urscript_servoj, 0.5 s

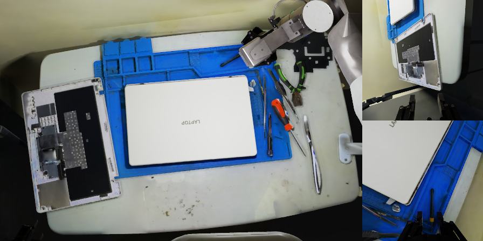R joints 53 28 -51 -45 -15 -27 72, 531 -174 66, 4 49 -87, 87 41 27, 24. L joints 68 11 -34 -114 68 -42 3, 180 342 83, 78 -30 -54, -56 3 -83, 39. Camera 99 38 1147, 26 -3 -97, -12 -99 0
servoj([0.9237, 0.4834, -0.8937, -0.7787, -0.2572, -0.4753, 1.2542]) # right
rq_move(166) # right
servoj([1.1825, 0.1883, -0.5851, -1.9872, 1.1908, -0.7308, 0.0550]) # left
rq_move(112) # left

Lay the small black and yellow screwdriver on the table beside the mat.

servoj([1.0006, 0.4499, -0.9784, -0.6562, -0.2105, -0.5277, 1.2296]) # right
rq_move(167) # right
rq_move(111) # left
